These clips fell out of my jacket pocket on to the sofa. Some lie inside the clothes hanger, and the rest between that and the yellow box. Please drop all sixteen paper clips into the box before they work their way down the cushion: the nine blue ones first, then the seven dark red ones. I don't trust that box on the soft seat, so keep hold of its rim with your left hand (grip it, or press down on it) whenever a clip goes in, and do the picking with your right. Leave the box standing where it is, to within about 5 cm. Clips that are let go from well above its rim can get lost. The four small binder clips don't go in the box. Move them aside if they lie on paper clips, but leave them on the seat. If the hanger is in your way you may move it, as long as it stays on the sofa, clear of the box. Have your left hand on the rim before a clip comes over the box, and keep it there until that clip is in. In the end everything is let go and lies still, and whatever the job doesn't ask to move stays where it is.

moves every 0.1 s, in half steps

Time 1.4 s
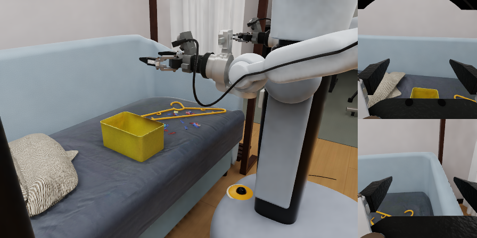C524 R555534558420501560560506579098e683508459 L476535446413495549549500587098e600507349

R484506499489500495500 L497510499497500495500
R469512497477498492500 L496520498493502490500
R444512478467496481500e513512564 L490542492486504480492e451486451
R429520464462494470500e502528584 L485562489479506470492e437482441
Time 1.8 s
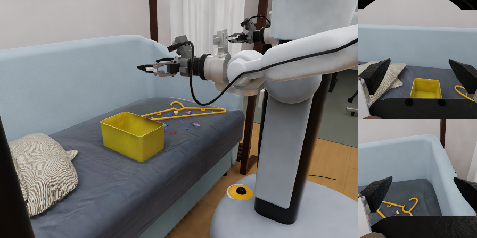C524 R549541557422524558562514577098e682511465 L475543444413509549549500587093e596506345

R412518440462488466500 L485576493475510464487
R409520436462488463500 L482582491471510459491
R410518433464486462500e411584659 L476582487471508459487
R409514436467488462500e410544784 L472576488473508461491
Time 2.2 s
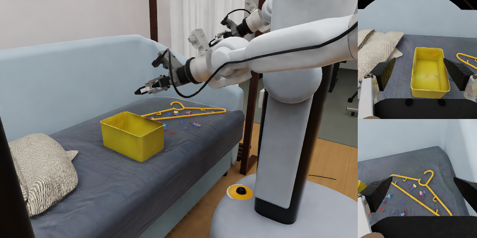C524 R534548544430559541562522575098e669524485 L472563441426546548555501584079e584507339

R418528431474482452500e376514815 L472582488471508459487
R422544423474478442500e321498782 L468578488471508462491
R430552417477478436500e280496716 L469572490475508464489
R430552417479478432500e251412758 L470564492478506469493e369510491
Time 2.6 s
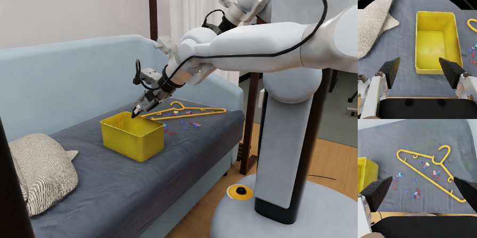C524 R522557527448583519561520577098e645524525 L469580439447575540559499581065e568513341

R434540422487482439500e242326770 L475542493484504480494e370480471
R455538446497486439500e248294719 L483526493488506489500
R486534476510494447500e284302652 L492512498494504495500
R501524497519500457500e320324596 L494504499e456476482
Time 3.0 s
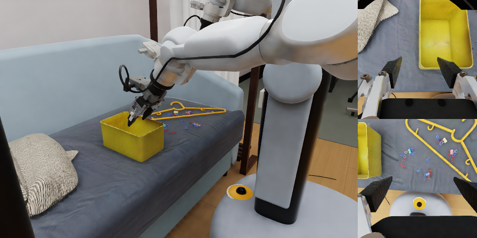C524 R515563511474596509558509581098e610503555 L466585438454581536561499579061e551510337

R500508517518500477500e394388547 Le470478484
R490494521512498496500
R496498508
R498502501
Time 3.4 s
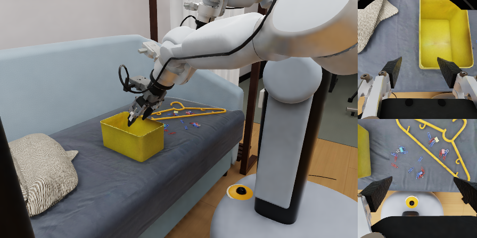C524 R515564514479597515558500581098e599491560 L466585438454581536561500579061e548508336

hold
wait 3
R497512502499504498460 L493510505501500502479
R493526505498508497460 L490520510501500502479
R490560510494518495460e481494496 L484538519500502500486e454500510
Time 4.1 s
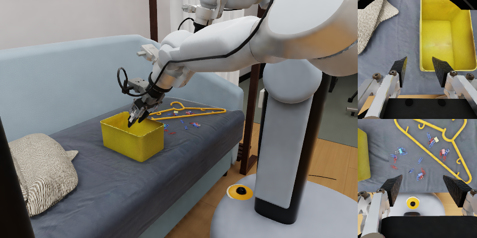C524 R513566514480597515561500579068e598492560 L465587439453581536561500579043e547509337

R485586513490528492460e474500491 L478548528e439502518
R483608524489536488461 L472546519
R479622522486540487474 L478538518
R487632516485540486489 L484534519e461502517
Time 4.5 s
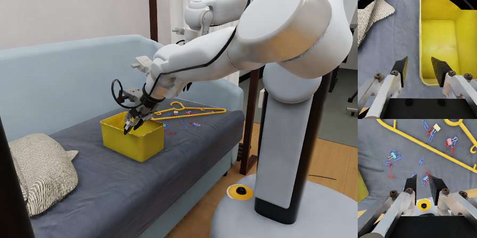C524 R509586517489599510578503563020e593495556 L460595443453581536562501579041e538511341

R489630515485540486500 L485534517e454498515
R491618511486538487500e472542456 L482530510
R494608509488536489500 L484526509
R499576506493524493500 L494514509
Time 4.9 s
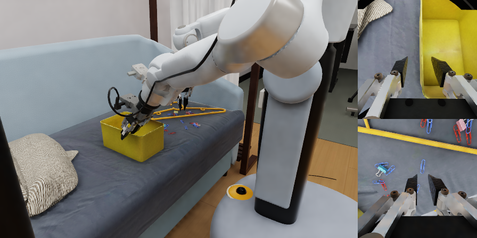C524 R506609519498600502591501541018e587504547 L457601446453581536562501579041e532511344

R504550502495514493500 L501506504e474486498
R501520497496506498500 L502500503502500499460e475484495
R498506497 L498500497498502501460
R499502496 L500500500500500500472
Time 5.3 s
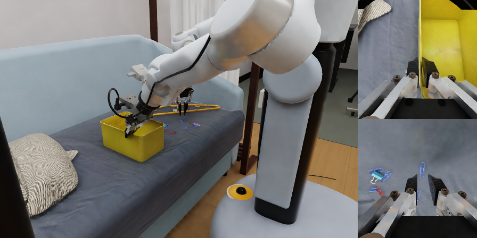C524 R506615520500600500594500535018e586506544 L456602446454581537562500579005e529510343

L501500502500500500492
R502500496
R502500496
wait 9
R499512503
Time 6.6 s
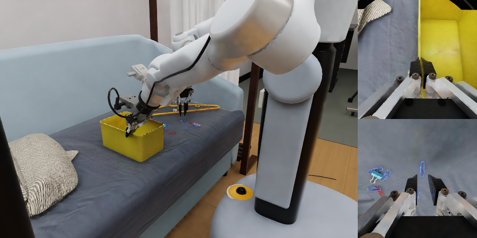C524 R506615520500600500594500535018e586507544 L456602446454581536562500579002e529510343

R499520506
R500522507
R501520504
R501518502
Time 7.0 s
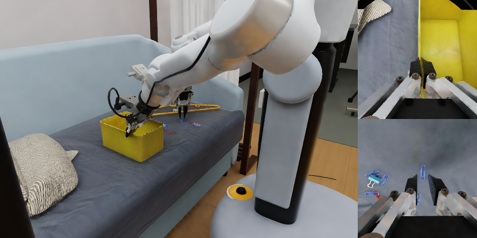C524 R506619520500600499594500535018e586507543 L456602446454581537562500579002e529510343

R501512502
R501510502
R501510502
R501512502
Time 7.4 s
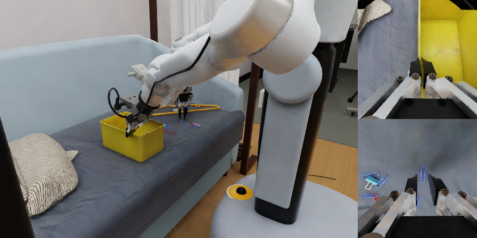C524 R506621520500600499594500535018e585508542 L456602446454581537562500579002e529510343

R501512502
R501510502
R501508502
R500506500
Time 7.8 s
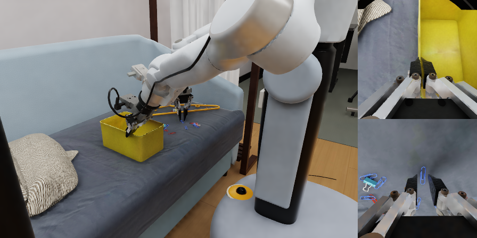C524 R506622520500600499594500535018e585508541 L456602446454581537562500579002e529510343

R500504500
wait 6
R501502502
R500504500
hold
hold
